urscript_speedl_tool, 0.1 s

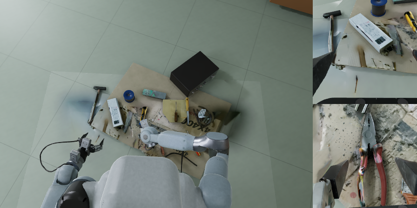R -51 1407 309, -9 97 24, 95 1 33, 67. L -341 1249 262, 25 58 77, 95 2 -33, 101. Camera 1461, 1 94 35, 100 -1 0

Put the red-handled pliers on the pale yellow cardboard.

speedl(in_tool([0.000, 0.000, 0.000, 0.00, 0.00, 0.00]), a=5) # right
rq_move(87) # right
speedl(in_tool([0.000, 0.000, 0.000, 0.00, 0.00, 0.00]), a=5) # left
rq_move(0) # left
